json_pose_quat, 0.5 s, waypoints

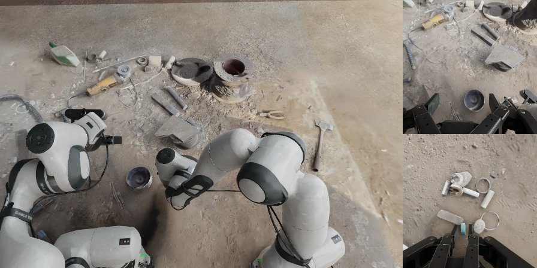R 293 144 34, -3 3 -100, -75 -66 1, 23. L 355 356 400, 51 -1 -86, -1 -100 1, 89. Camera -95 -26 1170, 53 4 -85, 4 -100 -2
{"right": {"position": [0.293, 0.144, 0.034], "rotation": [0.006, -0.911, 0.411, 0.021], "gripper": 0.023}, "left": {"position": [0.355, 0.356, 0.400], "rotation": [0.005, 0.965, -0.002, 0.263], "gripper": 0.089}}

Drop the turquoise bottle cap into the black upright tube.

{"right": {"position": [0.293, 0.146, 0.021], "rotation": [0.008, -0.911, 0.412, 0.022]}}
